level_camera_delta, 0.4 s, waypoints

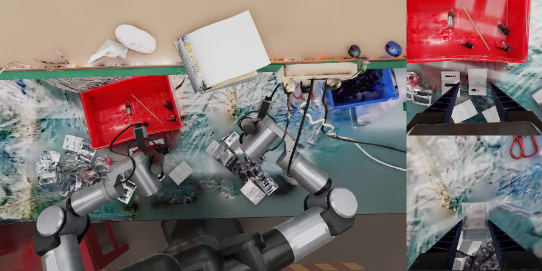R 199 993 121, 12 94 32, 94 0 -34, 60. L -205 994 29, -10 94 34, 97 1 25, 73. Camera 1071, 0 100 8, 100 0 0

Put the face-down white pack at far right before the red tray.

R354498459500468500459 L440479471508500501501
